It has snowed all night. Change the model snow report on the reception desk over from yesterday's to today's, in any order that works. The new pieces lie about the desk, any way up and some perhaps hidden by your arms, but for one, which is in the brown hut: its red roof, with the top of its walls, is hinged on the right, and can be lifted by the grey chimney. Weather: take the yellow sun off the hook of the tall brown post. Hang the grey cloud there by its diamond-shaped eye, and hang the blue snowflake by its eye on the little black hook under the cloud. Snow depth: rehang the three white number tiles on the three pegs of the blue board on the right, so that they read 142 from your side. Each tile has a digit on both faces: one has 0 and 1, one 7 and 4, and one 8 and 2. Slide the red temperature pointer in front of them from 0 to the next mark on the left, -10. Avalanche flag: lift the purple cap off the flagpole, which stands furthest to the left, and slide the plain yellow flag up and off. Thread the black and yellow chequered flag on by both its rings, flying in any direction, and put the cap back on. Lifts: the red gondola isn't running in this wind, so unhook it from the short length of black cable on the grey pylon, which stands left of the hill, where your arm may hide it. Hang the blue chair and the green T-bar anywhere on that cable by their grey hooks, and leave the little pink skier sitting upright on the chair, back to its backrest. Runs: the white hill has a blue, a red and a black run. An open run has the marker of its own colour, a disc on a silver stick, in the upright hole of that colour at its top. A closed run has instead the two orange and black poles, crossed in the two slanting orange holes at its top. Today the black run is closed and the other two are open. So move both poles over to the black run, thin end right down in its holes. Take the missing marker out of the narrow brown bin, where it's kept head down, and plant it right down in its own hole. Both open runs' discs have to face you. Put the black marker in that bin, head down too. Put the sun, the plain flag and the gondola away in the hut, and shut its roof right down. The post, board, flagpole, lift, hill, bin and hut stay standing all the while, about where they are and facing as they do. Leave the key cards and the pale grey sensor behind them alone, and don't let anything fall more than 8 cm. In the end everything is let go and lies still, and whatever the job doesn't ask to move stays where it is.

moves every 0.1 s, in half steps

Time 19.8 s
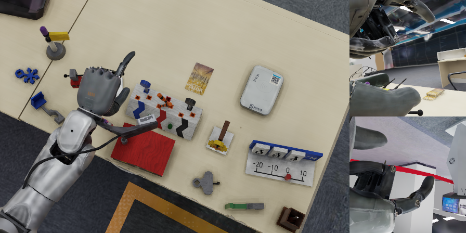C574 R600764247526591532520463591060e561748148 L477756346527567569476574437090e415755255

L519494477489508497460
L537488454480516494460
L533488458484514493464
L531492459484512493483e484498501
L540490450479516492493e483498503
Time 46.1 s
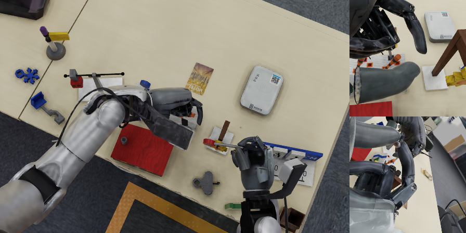C574 R539749304415455527538485591000e550756201 L516764319547571448427498432019e430750277

R509500499 L496498490473484484500
R504500500 L496498490473484484500
L498496489474484481500
L498498489474484481500
L498498489474484481500
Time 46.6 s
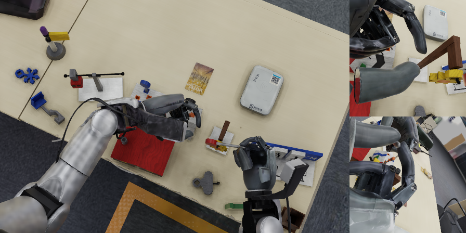C574 R540749304415455528538484591000e552756201 L516763317566548441436493423019e432753268

Re519500500 L496498490473484484500
Re522500501 L495498489473486484500e494506471
R507500500 L498496489474484481500e489506474
L497502488476486484500
L499500487475486482500
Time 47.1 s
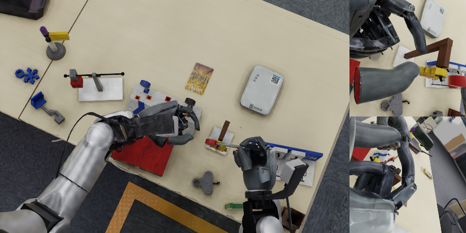C574 R540749304415455528538485591000e554756201 L515761314579522443445484418019e432754259

L498496489472484482500
L497498488472484482500e494502468
L498498489475484482500e486504473
Re514500501 L498500485476488484500
Re515498502 L498500489485494491500
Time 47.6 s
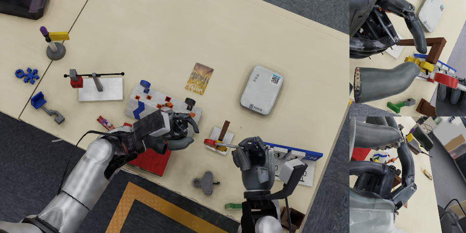C574 R540749304415455528538485591000e555756201 L515760312588496452453474416019e433754251

R506500501 L498500492485492491500
L497496495480486487500e486502485
L500498493484490489500e476504496
L500502488486494490500
L498498489480490487500
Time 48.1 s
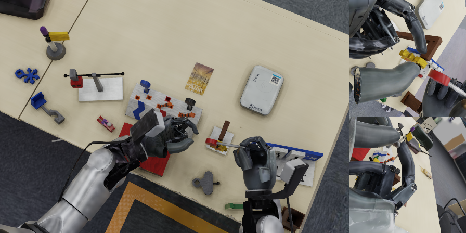C574 R540749304415455528538484591000e556756201 L515759311590482461457467416019e431755248

L501500490483492492500
L500502496493496497500e485502502
Le480504513
L500502496
hold
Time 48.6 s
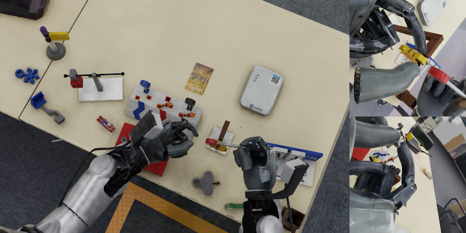C574 R540749304415455528538484591000e556756201 L515759310591475466459463417019e430755246

hold
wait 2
L502500499509498499500
L503500498516494495500
L508504498516492495500
L510502496515492498500e489502521
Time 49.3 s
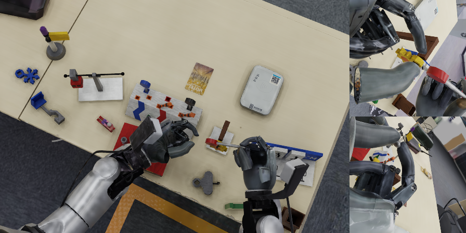C574 R540749304415455528538484591000e556756201 L515759310592475469462473411019e431755247

L510498496517492497500e487502525
L509502495517494497500
L510502496517494497500
L508500498516494495500
L508500498516492495500
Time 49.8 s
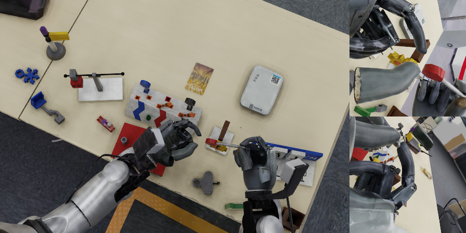C574 R540749304415455528538484591000e556756201 L517758309593476471468488406019e431755251

L510500496517492497500e503500520
L510500496516492495500e503500524
L508500498517494497500
L514500496511496498500
L518498496506496499500
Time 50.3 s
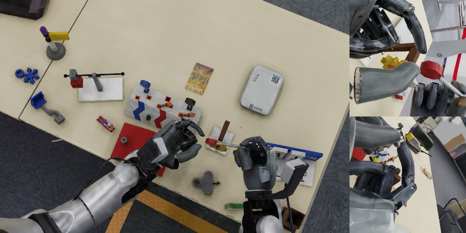C574 R540749304415455528538484591000e556756201 L519758309594477475474501403019e433754254

L514498496
L511498495
L511498495e501500513
L516496495e502498515
L514498496
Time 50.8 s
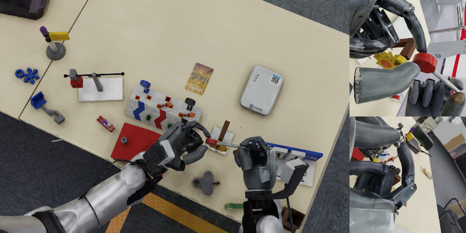C574 R540749304415455528538484591000e556756201 L522757308594477475475502403019e434754256

L509498499502502499492
L507498500502500499492
L506498501500500500493
L506500501
L503500501500500500489
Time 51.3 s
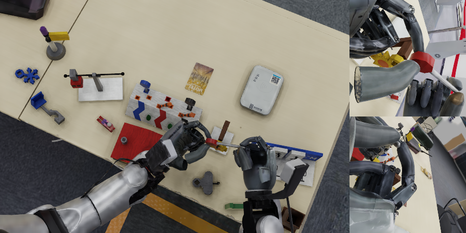C574 R540749304415455528538484591000e556756201 L523757308594477475475503403010e435754257

L502500499500500500490
hold
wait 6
R502500499501500497514
R502500499501500497510
R498498492499500498517
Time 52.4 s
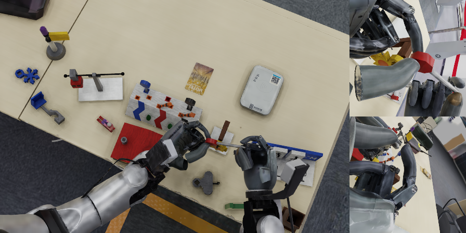C574 R540749303415456528538484591010e557756201 L524757308594477475475503403008e435754257

R496498486500500500512
R509506485500500500506
R520512487
R524512490
R515508493
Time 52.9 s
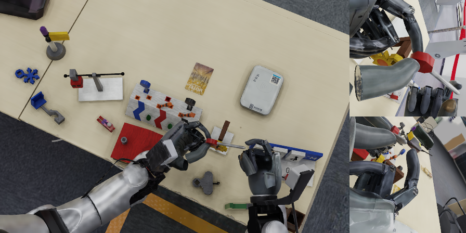C574 R543750301414456527538483591018e558756198 L524757308594476475475503403008e436754257

R511510495
R511508495
R514508496
R512506497
R510506496
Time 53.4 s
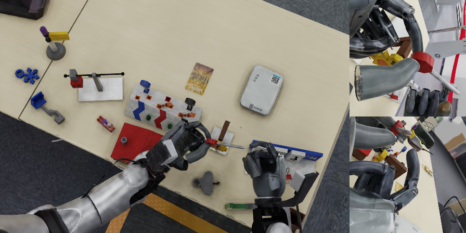C574 R546752300415456528538484591018e560756197 L524757308594476475475503403008e436754257

R510506496
R511506495
R510504496
R504502500
hold
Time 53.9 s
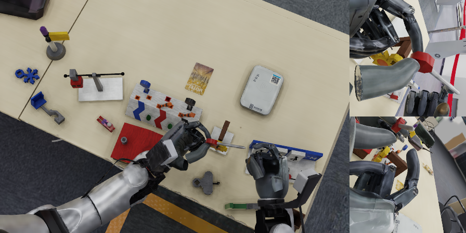C574 R547753299414456528538484591018e561756197 L524757308594476475475503403008e435754257

hold
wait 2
L496482512507502515496
L490466525512504528496
L484462531514502531496
L485466528514502531496
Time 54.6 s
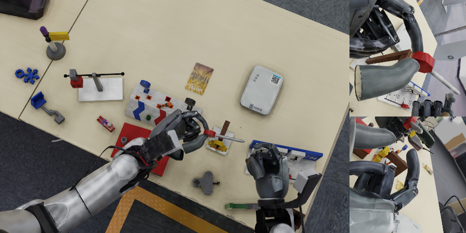C574 R547753299414456528538484591018e561756197 L522752313596497472472505404008e428754260

L486470530514502531496
L487474532514502531496
L488482531516502530496
L488486531516504530496
L488492531516504533496
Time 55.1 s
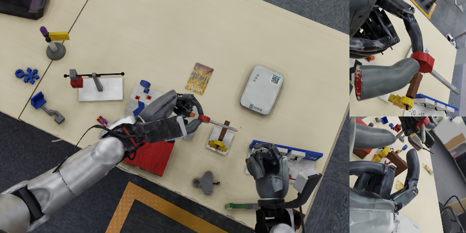C574 R547753299414456528538484591018e561756197 L519748320591529471467508406008e421753270

L487494532516502533496
L487496529514502531496
L488494531514504531496
L488494531516504533496
L488494531517502532496
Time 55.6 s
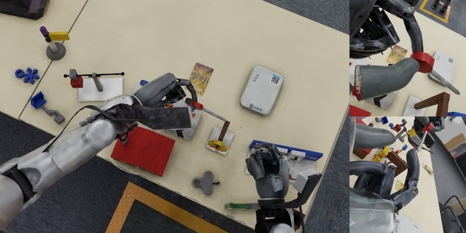C574 R547753299414456528538484591018e561756197 L515748328577558474462509408008e417748282

L488494531516502530496
L489494532514504531496
L489494532514504531496
L489494532516502533496
L488496531516502533496
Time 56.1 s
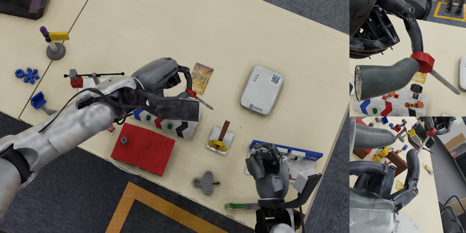C574 R547753299414456528538484591018e561756197 L512748335555582482456509410008e418743291

L489496532514504531496
L489496532512500530496e598530449
L490498530510498527496e581512471
L492500529511500529496
L491500531512502530496
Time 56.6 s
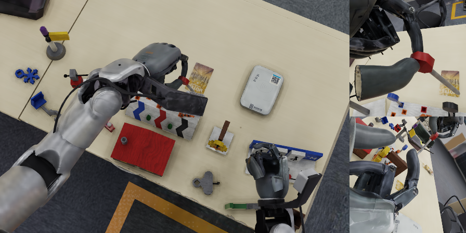C574 R547753299414456528538484591018e561756197 L509748343528596493452507412008e433745287

L491506531513504529496
L490514530514504531496
L488528531514502534496e518486515
L488534531513502532496e523490507
L491550515510502527496
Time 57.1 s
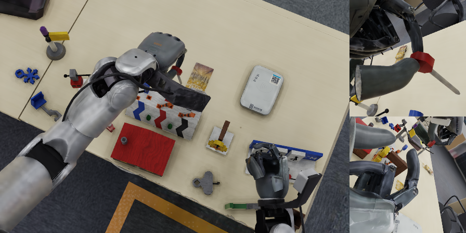C574 R547753299414456528538484591018e561756197 L505754351499600505449504414008e437741291

L488558507511502526496
L488552503508502521496
L489542490502502511496e504516476
L488532481e507522463
L494528475497500499496
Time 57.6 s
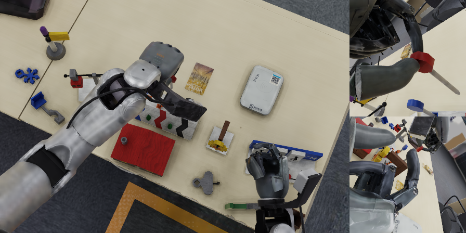C574 R547753299414456528538484591018e561756197 L502765350487599510447502415008e436743288

L494522483
L494518487501500502496
L495514489e509510476
L495512491e511510477
L500512488
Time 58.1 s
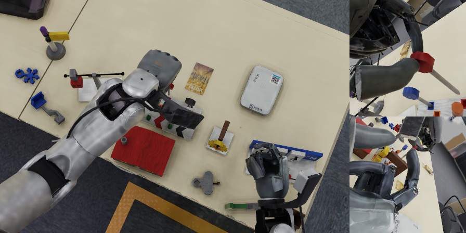C574 R547753299414456528538484591018e561756197 L501769347486598511447502415008e436746283

L498512492
L498510492
L499508494
L500504496
hold
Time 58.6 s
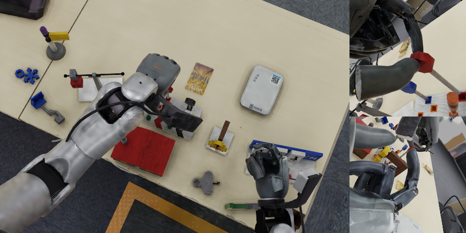C574 R547753299414456528538484591018e561756197 L500771345486599510447502415008e435747282

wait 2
L500506500499498503496
L501510502
L503514501
L502514499
L502516499
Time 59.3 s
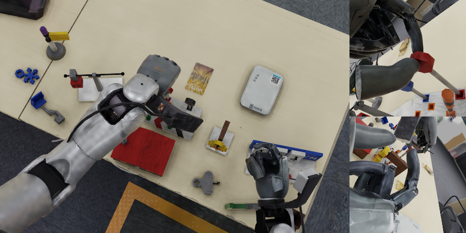C574 R547753299414456528538484591018e561756197 L501773346485598510448501415008e436747282

L502518499
L500518500
L499518498
L499518498
L499516498
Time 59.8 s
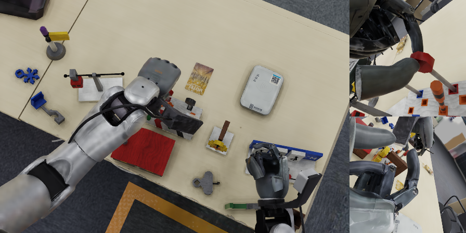C574 R547753299414456528538484591018e561756197 L501777346485598510448501415008e435747281

L500512500
L500512500
L500514500
L499512498
L499506498
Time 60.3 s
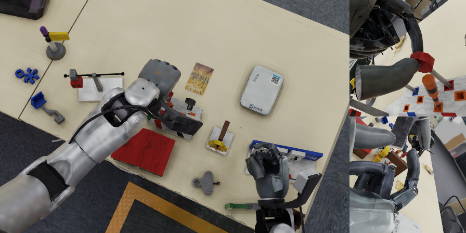C574 R547753299414456528538484591018e561756197 L501779346485598510448501415008e435748281

hold
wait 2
L500502500500500500514
L500502500500500500508
hold
hold
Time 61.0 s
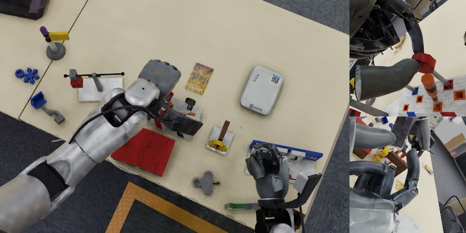C574 R547753299414456528538484591018e561756197 L501780345485598510448501415010e435748281

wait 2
L499500498500500500508
L498498497500500500508
L501482497500500500505
L503466498
L508458498
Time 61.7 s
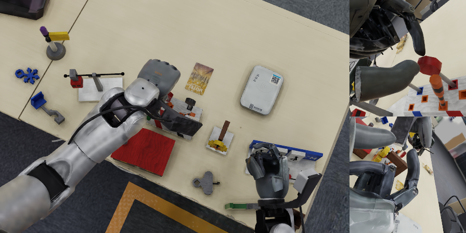C574 R547753299414456528538484591018e561756197 L500776345484598510448500415014e435748281

L511456498
L507472500
L503488501
L502496499
L503496501
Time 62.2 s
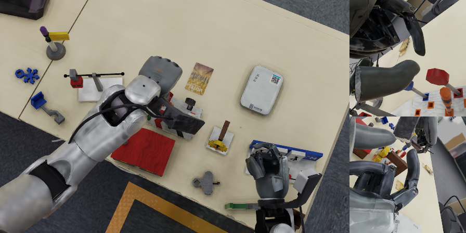C574 R547753299414456528538484591018e561756197 L501772344485598510448501415014e436747281

hold
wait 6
R508510498498498485486
R517518497497496472486
R524522497497496464500
R524524497496498463500
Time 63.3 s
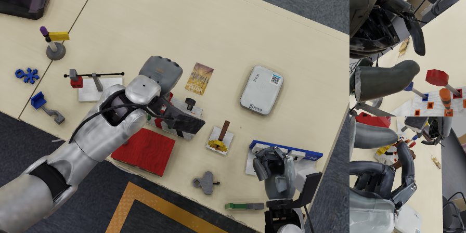C574 R550756299407474526532479592004e567755197 L502772344485598510448501415014e437747281

R524524497496498463500
R524524497494496464500
R524522497494496464500
R526522496497498464500
R526522496497498464500
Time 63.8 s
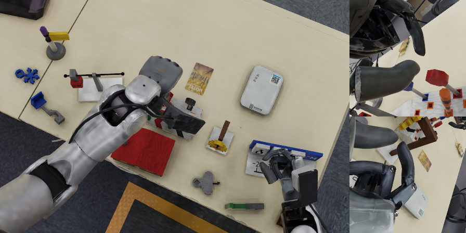C574 R555762298403506523521473594004e575753196 L502772344485598510448501415014e437747281

R524522497496498463500
R524522497496498463500
R524520497497496464500
R524520497497496464500
R525520499495498465500
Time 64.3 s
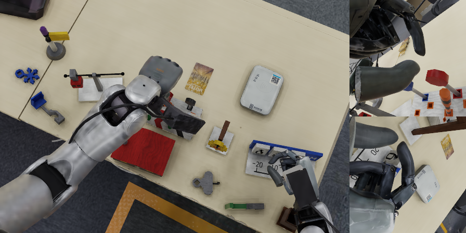C574 R560768297410538520509472596004e582750196 L502772344485598510448501415014e437747281

R525522499495498465500
R524520497497496464500
R526520496497496464500e513492499
R527520498497498464500e512494497
R520522497495498465500
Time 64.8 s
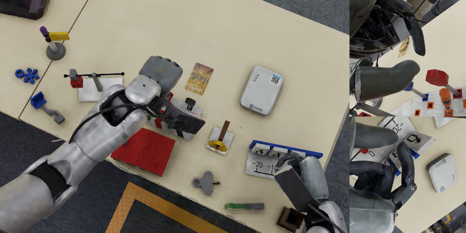C574 R565774296426565515497475597004e587747196 L502772344485598510448501415014e437747281

R520520497497498464500
R522516498497496464500
R522520498497496464500
R524518497497498464500
R524520497497498464500
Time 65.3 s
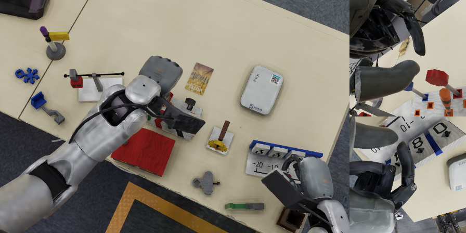C574 R570780295451586510487481597004e591745197 L502772344485598510448501415014e437747281

R522518498497496464500
R522518498497496464500
R522518498496498467500
R522520498496498467500
R522520498497496464500
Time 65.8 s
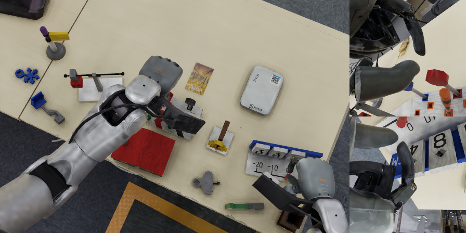C574 R575785295480598506479490597004e593743198 L502772344485598510448501415014e437747281

R522520498497496464500
R513510499497498480500
R512510500498500482500
R513514499498498478500
R512512497496498479500
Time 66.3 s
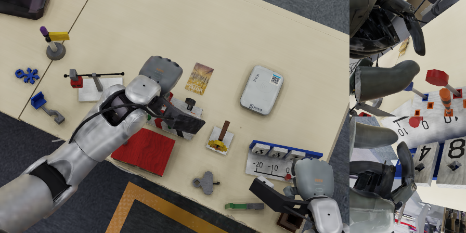C574 R579789294501600503475497597004e594741200 L502772344485598510448501415014e437747281

R509506499497500488500
R507504500499498491500
R506506499500498488500
R506508499499500487500e494506499
R506508499500500488500
